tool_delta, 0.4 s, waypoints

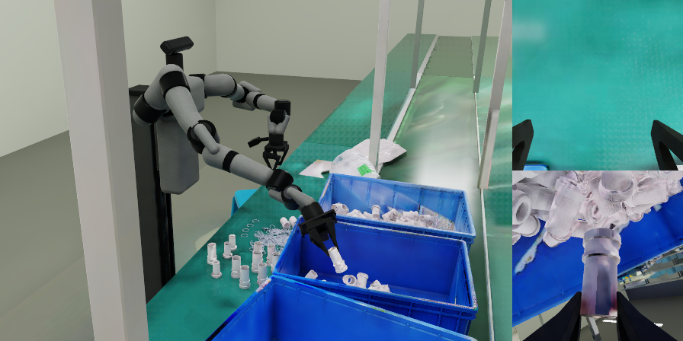R 195 672 1246, 37 53 -76, 91 -36 18, 24. L 77 708 1989, 1 100 -1, 32 1 95, 89. Camera 848, 0 34 94, 100 0 0

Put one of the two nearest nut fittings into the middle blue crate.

R516497506500500500489
